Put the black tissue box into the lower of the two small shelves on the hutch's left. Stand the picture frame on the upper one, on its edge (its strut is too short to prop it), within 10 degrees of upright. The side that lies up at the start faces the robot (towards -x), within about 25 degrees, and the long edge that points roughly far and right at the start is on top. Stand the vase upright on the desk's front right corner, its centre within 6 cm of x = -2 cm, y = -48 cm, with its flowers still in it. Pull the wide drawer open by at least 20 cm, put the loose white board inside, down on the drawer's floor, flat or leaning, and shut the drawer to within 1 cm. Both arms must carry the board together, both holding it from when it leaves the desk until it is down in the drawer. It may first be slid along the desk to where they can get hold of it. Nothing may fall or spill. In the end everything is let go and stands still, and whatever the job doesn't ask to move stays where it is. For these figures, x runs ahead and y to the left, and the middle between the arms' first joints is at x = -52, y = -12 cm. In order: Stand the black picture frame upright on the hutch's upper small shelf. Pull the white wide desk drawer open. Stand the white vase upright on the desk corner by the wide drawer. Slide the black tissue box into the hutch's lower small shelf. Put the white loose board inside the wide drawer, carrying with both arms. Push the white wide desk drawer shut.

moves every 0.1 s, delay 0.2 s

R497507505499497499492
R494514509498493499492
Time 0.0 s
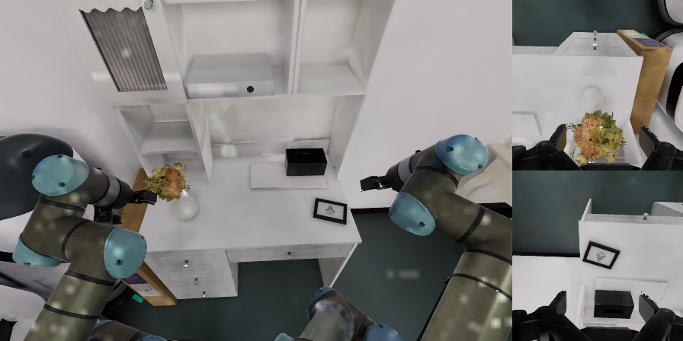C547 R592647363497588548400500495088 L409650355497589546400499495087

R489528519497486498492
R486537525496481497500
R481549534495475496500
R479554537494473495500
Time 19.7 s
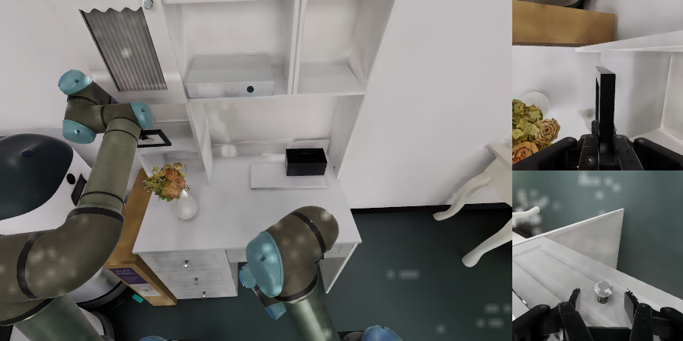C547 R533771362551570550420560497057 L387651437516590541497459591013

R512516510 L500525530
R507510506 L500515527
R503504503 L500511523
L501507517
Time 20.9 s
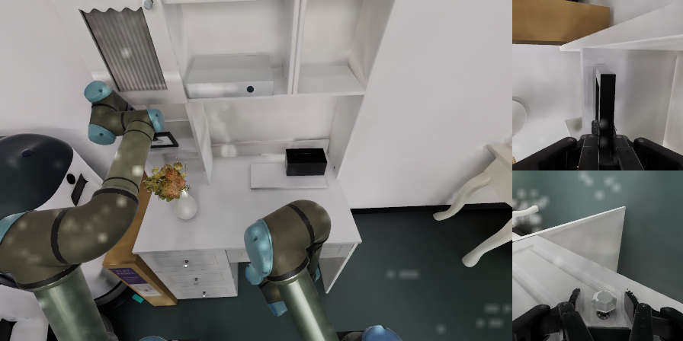C547 R537776366551570550420560497057 L387664453516590541497459591013

R500500500500500500460 L501499500500500500512
R501499500500501500470
R501499500500501500470
R501499500500500500470
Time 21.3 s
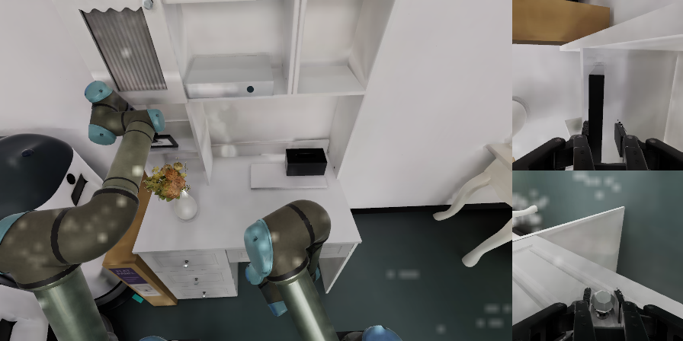C547 R536776366551570550420560497031 L387664453516590541496459591033

hold
hold
hold
hold
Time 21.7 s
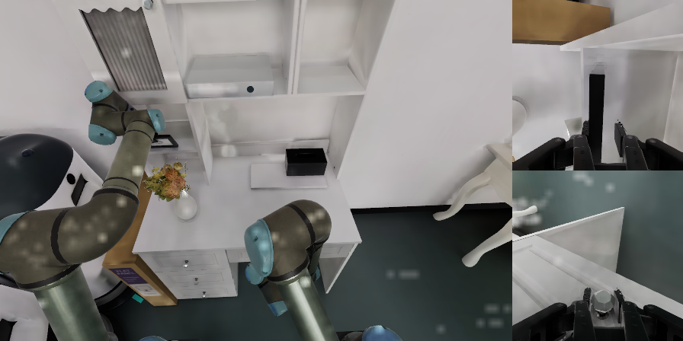C547 R536776366551570550420560496031 L387664453516590541496459591033

L500498502502500500500
L500497504504500500500
L500494507508500500500
L500494508510500500500
R501499494 L499493510511500500500
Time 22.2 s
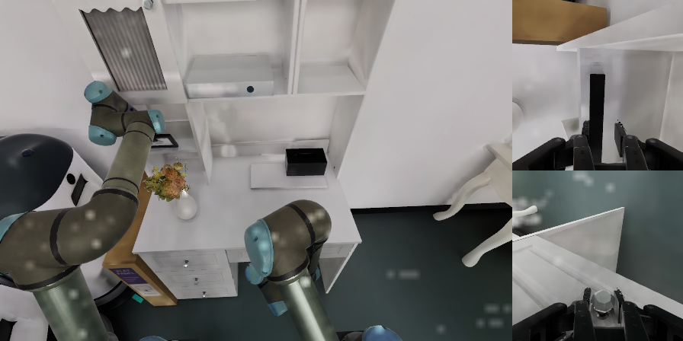C547 R536776366551570550420560496031 L387663454516588545497455589033

R501499486 L499495511511500500500
R501499472 L499496510510500500500
R501499463 L499498508508500500500
R502499452 L499499507507500500500
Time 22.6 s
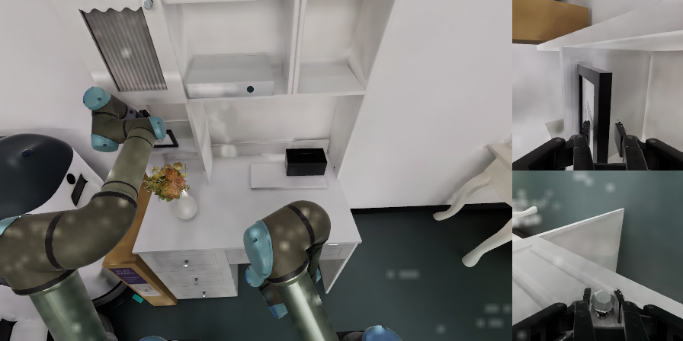C547 R537776362551570550420560497031 L387660458515581557497443582033

R501499447 L499500506506500500500
R501499444 L499501505505500500500
R501499444 L499500505504500500500
R501499445 L499501503
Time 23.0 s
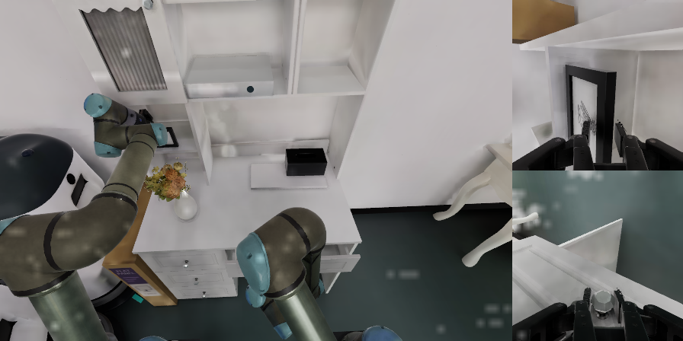C547 R537776340551570550420560497030 L387659461515575564498436577033

R501499445 L499502501
R501499444 L499503500
R501499444 L499503500
R501499444 L499503500
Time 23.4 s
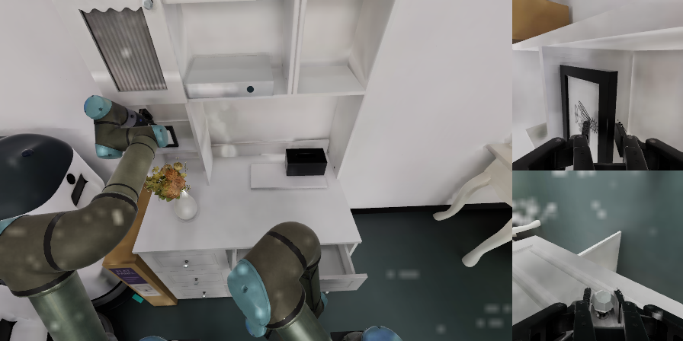C547 R538776320551570550420560497030 L387659461515574565498434575033

R501499445 L499502500
R501499450
R501499456
R501499469
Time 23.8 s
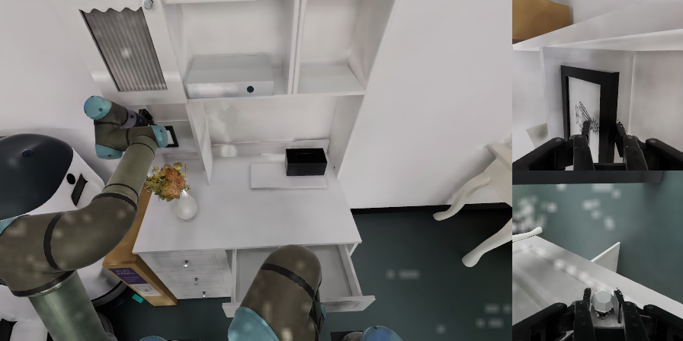C547 R539776300551570550420560497030 L387660461515575565498435576033

R501499477
R501499490
R501499496
hold
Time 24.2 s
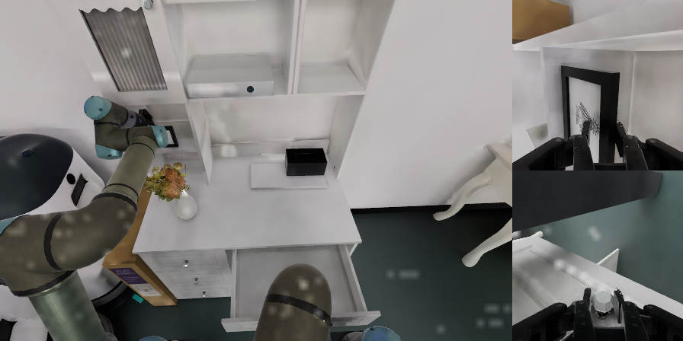C547 R539776293551570550420560497030 L387660461515575565498435576033

hold
hold
R500499500500500499540 L500500500500500500540
R500499500500500499540 L500500500500500500540
R501499499500500500540 L500500500500500500540
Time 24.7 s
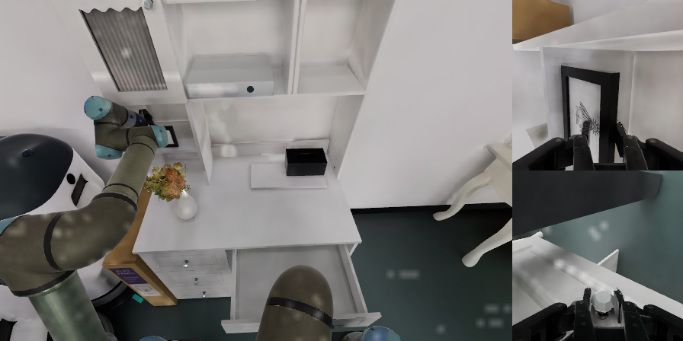C547 R539776293551570550420560497031 L387660461515575565498435576033

R500500499500500501540 L500500500500500500533
R500501499500500500533 L500500500500500500520
R500500499500500500521 L500500500500500500507
R500500500500500500509
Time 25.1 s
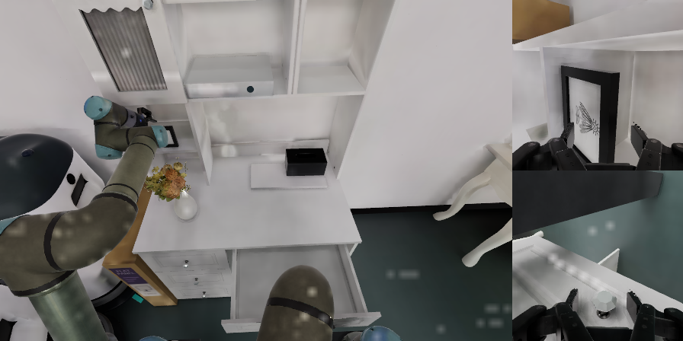C547 R540776293551570550420560497075 L387660461515575565498435576078

hold
hold
hold
hold
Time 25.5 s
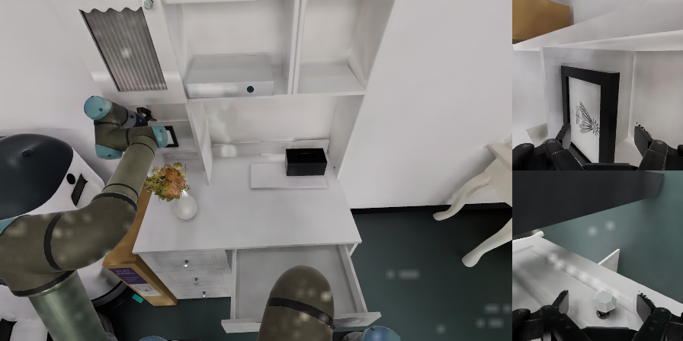C547 R540776293551570550420560497083 L387660461515575565498435576078

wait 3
R495494495 L500497492
R490487491 L500494484
R484476487 L498486472
R482470487 L495479466
R484456495500500503500 L489477456501500499500
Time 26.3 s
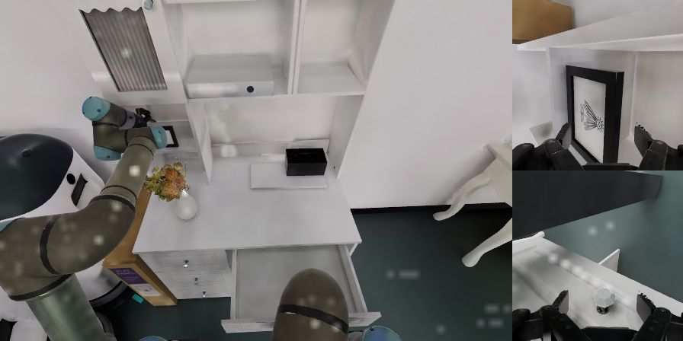C547 R537772290551570550421561497083 L387658456515575565498435576078

R488446504500501506500 L485478450500499498500
R493434515500501508500 L478496445500498493500
R494430519499501508500 L474513445500498490500
R494432529499500508500 L469530444501497486500
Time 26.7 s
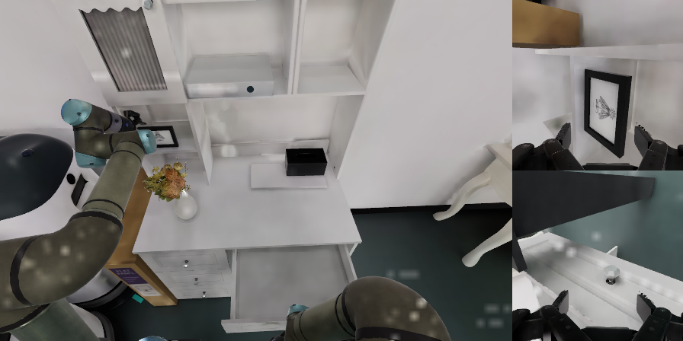C547 R532753290548573549417556498083 L382651439517574565495435576078

R494438536500500508500 L468534444500497486500
R496451550500500508500 L473537445500496484500
R496458559500500508500 L479536448500496482500
R497470573499500508500 L490535452500495479500
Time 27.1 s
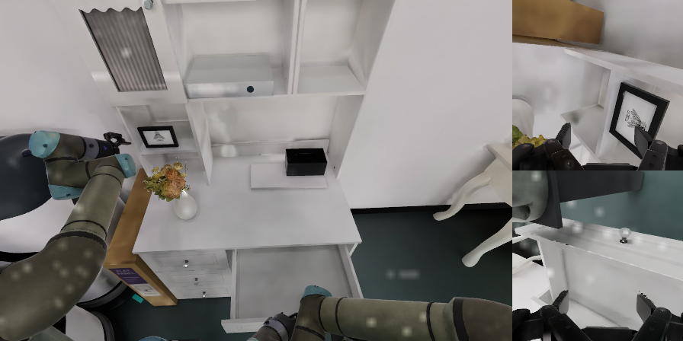C547 R530730303540578548412547497083 L371664418528570566480437575078

R497477580500501507500 L497535454500495477500
R498484588500501507500 L509535458500494474500
R498485590500501507500 L514536460500493472500
R498485591499500507500 L522534466500493470500
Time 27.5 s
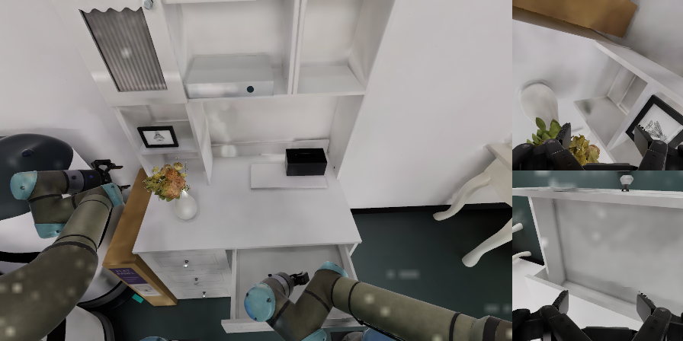C547 R527720332533582548408538498083 L370677401542559569457445572078

R498486591499500507500 L525533468500493470500
R497486590499500507500 L526528474499494473500
R497486591500500507500 L524526477499495476500
R497486590500500507500 L521521483500496480500
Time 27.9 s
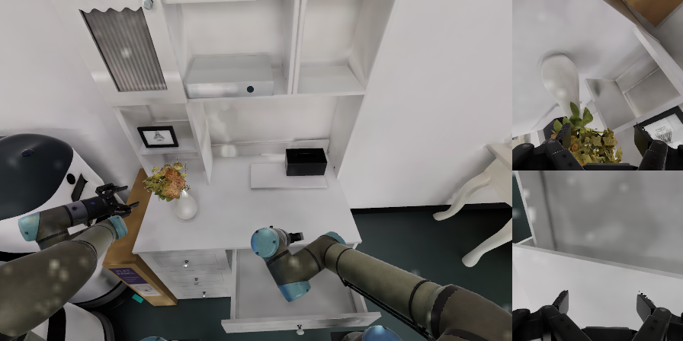C547 R525715365525585546404529498084 L379689389554540574434466567078

R498486591500500507500 L520521486500496481500
R498486591499501507500 L520519491499496484500
R498487590499501507500 L521519495499496485500
R497490589499501507500 L524518504500497486500
